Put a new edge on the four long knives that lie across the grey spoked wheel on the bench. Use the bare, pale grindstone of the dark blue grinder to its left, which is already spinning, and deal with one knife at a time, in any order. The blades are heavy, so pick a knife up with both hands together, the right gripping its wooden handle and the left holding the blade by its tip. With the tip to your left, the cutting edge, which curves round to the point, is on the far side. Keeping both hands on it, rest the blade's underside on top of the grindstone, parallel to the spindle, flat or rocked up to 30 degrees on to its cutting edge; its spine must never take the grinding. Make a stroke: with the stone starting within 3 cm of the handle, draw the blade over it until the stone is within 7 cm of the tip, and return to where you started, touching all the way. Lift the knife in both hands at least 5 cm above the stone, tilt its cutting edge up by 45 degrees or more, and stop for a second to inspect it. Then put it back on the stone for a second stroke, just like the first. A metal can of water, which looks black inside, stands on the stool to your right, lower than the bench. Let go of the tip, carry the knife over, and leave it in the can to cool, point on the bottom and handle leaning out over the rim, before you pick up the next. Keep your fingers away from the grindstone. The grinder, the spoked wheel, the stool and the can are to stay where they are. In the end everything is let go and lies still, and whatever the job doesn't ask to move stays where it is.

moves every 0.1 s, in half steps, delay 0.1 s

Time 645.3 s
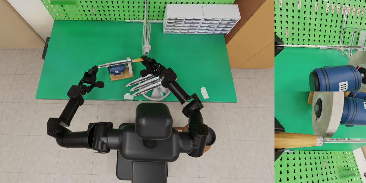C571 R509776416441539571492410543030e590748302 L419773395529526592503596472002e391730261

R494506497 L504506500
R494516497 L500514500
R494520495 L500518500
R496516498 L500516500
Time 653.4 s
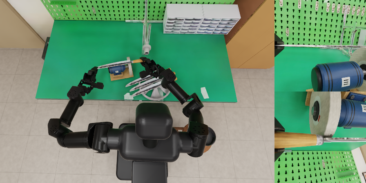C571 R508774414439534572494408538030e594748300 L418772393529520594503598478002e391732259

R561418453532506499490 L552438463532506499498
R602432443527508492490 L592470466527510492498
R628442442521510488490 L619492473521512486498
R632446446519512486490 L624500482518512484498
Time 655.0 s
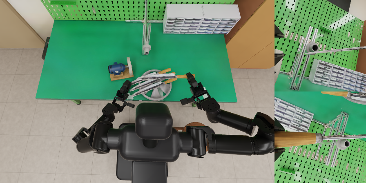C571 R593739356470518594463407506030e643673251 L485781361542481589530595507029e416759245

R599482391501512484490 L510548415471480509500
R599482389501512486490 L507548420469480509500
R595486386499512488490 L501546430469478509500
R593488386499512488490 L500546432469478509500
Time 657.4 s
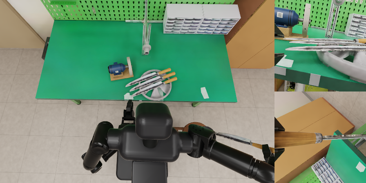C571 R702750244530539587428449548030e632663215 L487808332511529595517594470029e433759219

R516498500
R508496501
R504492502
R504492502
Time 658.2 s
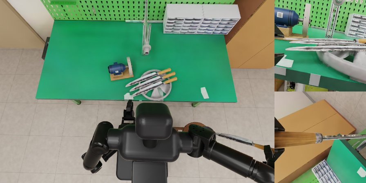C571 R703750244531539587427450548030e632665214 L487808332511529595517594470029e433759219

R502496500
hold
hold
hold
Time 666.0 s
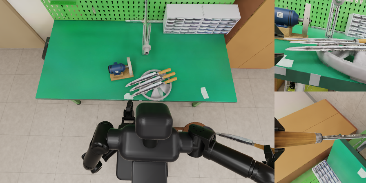C571 R703753244531538587427451547030e633668214 L487808332511529595517594470029e433759219

R479586512501498508490
R477594514501498508490
R474602518501498510490e520572496
R474602520501498510490e518576500
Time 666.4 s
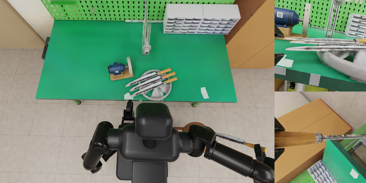C571 R699771246528540588429447547030e637679214 L487808332511529595517594470029e433759219

R474598522503498508490
R474600524503498506490
R474590524503496506490
R476580522503496506490
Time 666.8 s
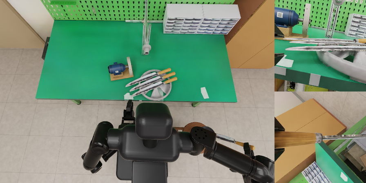C571 R694789248525540588432443545030e640693215 L487808332511529595517594470029e433759219

R482564520
R484556521504500502490e483554472
R488546519e475544464
R493532509506502503490
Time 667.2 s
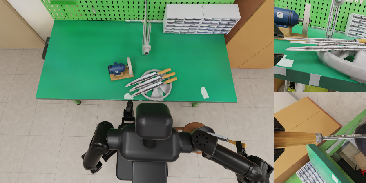C571 R690801251524540589432441544030e639704213 L487808332511529595517594470029e433759219

R497522510
R495516510
R498508504500500500540e482512474
R500504500500500500540e477510468
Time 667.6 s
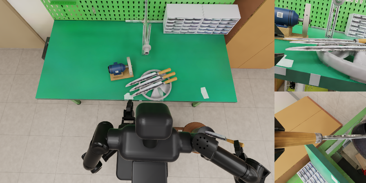C571 R689805252522539589433440543034e636708210 L487808332511529595517594470029e433759219

R511498495502502498540
R506504499500500500536
R504506500500500500523
R502508498500500502513e482516480
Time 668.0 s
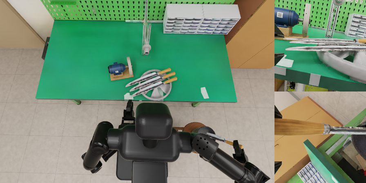C571 R691804251524538589433440544086e634710206 L487808332511529595517594470029e433759219

R500506498e478516474
R508500497
R504500500
hold
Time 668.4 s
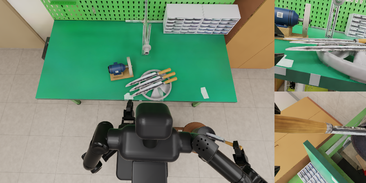C571 R691805251524538589433439544089e631712204 L487808332511529595517594470029e433759219

hold
R498504502
hold
R497498492
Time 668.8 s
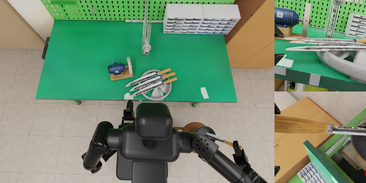C571 R691805251524538589433439543089e631712203 L487808332511529595517594470029e433759219

R496494482
R488484459
R484476440e468484459
R448456451495494506500e468444451
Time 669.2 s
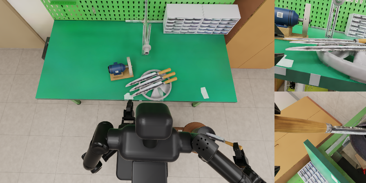C571 R688803245522538590433439542089e629707201 L487808332511529595517594470029e433759219

R422436473497492512500
R394430512494486520500
R382434535492482523500
R378436557494480526460
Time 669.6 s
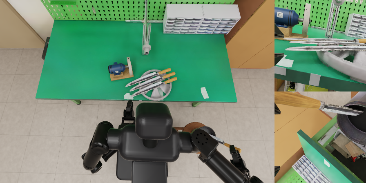C571 R669790247509542590437432538089e626691196 L487808332511529595517594470029e433759219

R382442563492482525460
R386452578492482523465
R391458588494480524484
R398470601494480524494e523452552
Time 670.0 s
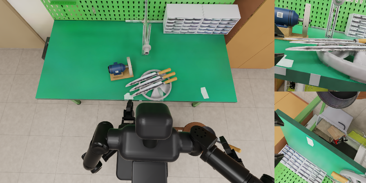C571 R646781263490547588445424534047e627674202 L487808332511529595517594470029e433759219

R405478610494482524500e531468557
R410490620496482524500
R416498625496482524500
R423504633496482522500
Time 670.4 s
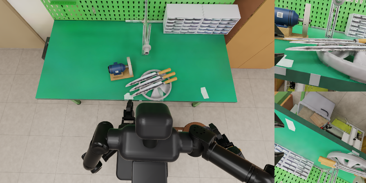C571 R629779285473548584455417533046e633671212 L487808332511529595517594470029e433759219

R429508636498482520500
R435514641500482520500
R438518643500482520500e552568587
R444520643498484518500e547574599
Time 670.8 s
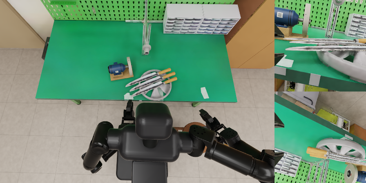C571 R617782312458545579464412530046e642682225 L487808332511529595517594470029e433759219

R445526639496484518500
R445528639498484518500
R444526643500486518500
R442528643498486518500
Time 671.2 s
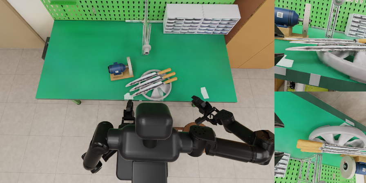C571 R606788339445541572472409530046e647698246 L487808332511529595517594470029e433759219

R443532641498486518500
R443536637500488516500
R441544631499488514500
R444548601499492512500
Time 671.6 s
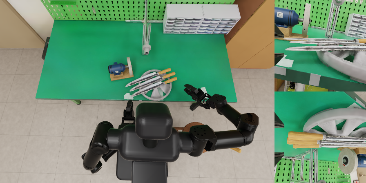C571 R596796365434536566480407531046e643715267 L487808332511529595517594470029e433759219

R451550576501496508500
R464542543
R476532524498496502500
R491516511
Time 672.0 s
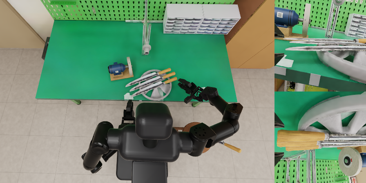C571 R588804376431533564483406530046e635725281 L487808332511529595517594470029e433759219

R497506506e494514499
Re501508492
hold
hold
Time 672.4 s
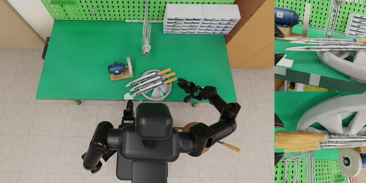C571 R588804376430533564483406530046e634727282 L487808332511529595517594470029e433759219

hold
hold
hold
hold
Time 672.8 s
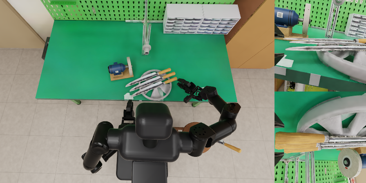C571 R588804376430533564483406530046e634727282 L487808332511529595517594470029e433759219

hold
hold
hold
hold
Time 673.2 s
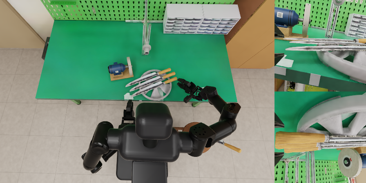C571 R588804376430533564483406530046e634727282 L487808332511529595517594470029e433759219

hold
hold
hold
hold
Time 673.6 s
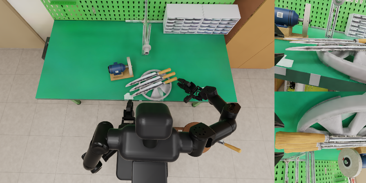C571 R588804376430533564483406530046e634727282 L487808332511529595517594470029e433759219

hold
hold
hold
hold
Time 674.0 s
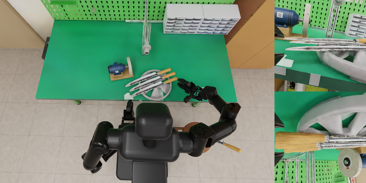C571 R588804376430533564483406530046e634727282 L487808332511529595517594470029e433759219

hold
hold
hold
hold
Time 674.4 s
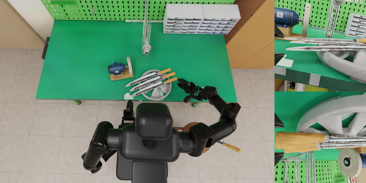C571 R588804376430533564483406530046e634727282 L487808332511529595517594470029e433759219

hold
hold
hold
hold
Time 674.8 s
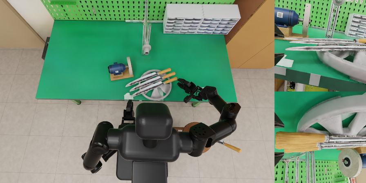C571 R588804376430533564483406530046e634727282 L487808332511529595517594470029e433759219

hold
hold
hold
hold
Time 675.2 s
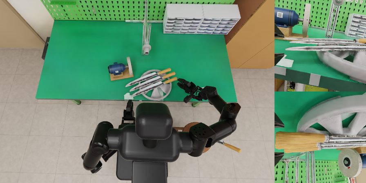C571 R588804376430533564483406530046e634727282 L487808332511529595517594470029e433759219

hold
hold
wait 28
R494504503 L501502506
R489506509 L503506514
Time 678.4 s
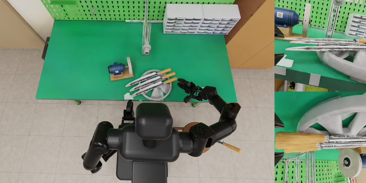C571 R588805376430533564483406530046e633728283 L487808332511529595517594470029e433759219

R478512520 L505512531
R471518529 L506516543
R463518535 L505516551
R462518537 L505516555
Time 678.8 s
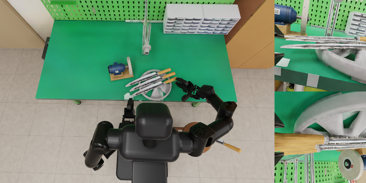C571 R583808381430533564483406530046e629730286 L488812339511529595517594469029e435762224

R469514533 L503512549
R471510525 L502506540
R480506516 L504504526
R487504511 L502502518
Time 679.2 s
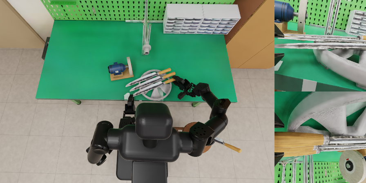C571 R577810386430533564483406530046e624733291 L489814346511529595517594470029e437765229

R495502506500502498460 L501500510502500500471e493504515
R498500502500502498460 L499500506502500500471e491502513
R500498500500500500465 L502498502500502500481
R502500500502500500469 L502496502500500500493
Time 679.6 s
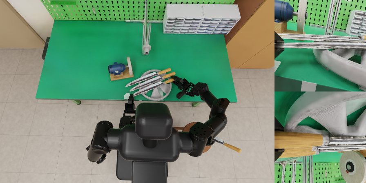C571 R577811386431534564482406531031e624734291 L489815347511529595517594470008e437766231

R502498502502500500469 L502496502502500500493
R502498502502500500469 L502496502502500500493
hold
hold
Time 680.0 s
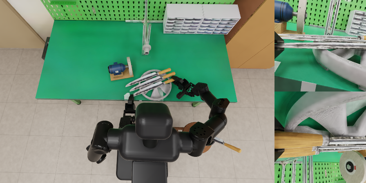C571 R577811387431533564482406530031e624734291 L489814347511528595517594470007e437766231

hold
hold
R500490502 L500490500
R500482500 L500480500504500500493
